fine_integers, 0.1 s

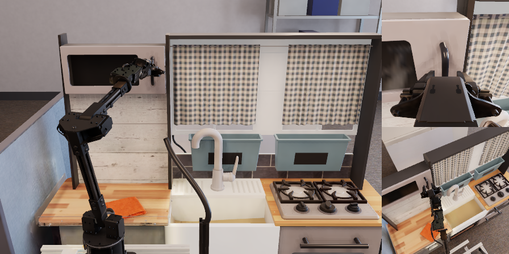R 374 -84 421, 96 -16 -22, -16 -99 2, 32. Camera -771 -220 659, 94 1 -34, 1 -100 0
37388,-8393,42070,23635,-1757,18863,3243

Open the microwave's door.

38348,-8399,41690,23736,-1747,18894,3162
